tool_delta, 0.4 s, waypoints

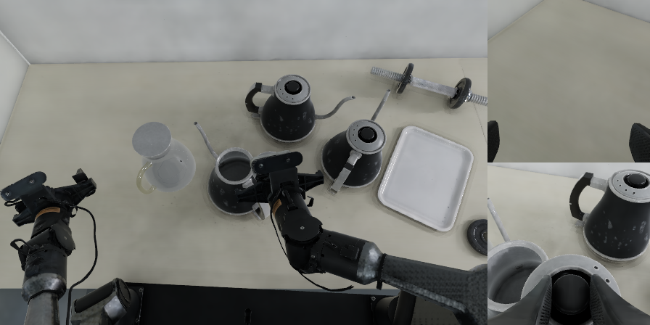R 36 629 262, -17 59 79, 98 -1 22, 29. L -435 689 249, -39 57 72, 88 0 48, 98. Camera 869, -3 92 40, 100 3 0

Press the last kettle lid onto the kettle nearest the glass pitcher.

R491447495501497501485 L500500500500500500501
